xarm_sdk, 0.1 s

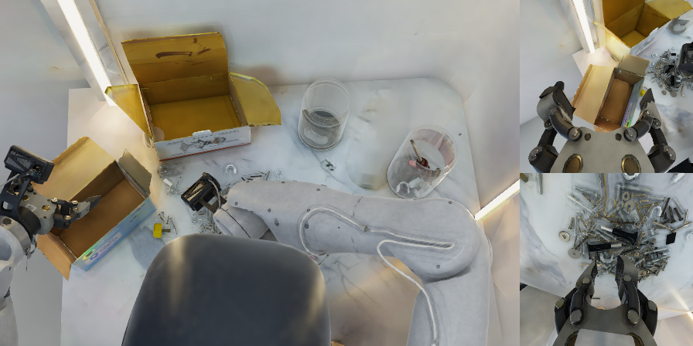R 348 41 39, 7 10 -99, 81 -58 0, 33. L 357 349 194, 80 -21 -57, -27 -96 -3, 121. Camera 89 -36 1273, 30 5 -95, 16 -99 0
right.set_servo_cartesian([348.3, 40.5, 39.3, -180.0, -7.3, 54.2])
right.set_gripper_position(230)
left.set_servo_cartesian([357.2, 348.8, 194.3, -177.4, -55.2, -17.8])
left.set_gripper_position(850)

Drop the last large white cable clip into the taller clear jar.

right.set_servo_cartesian([348.1, 39.7, 25.4, -179.9, -7.3, 56.1])
right.set_gripper_position(227)
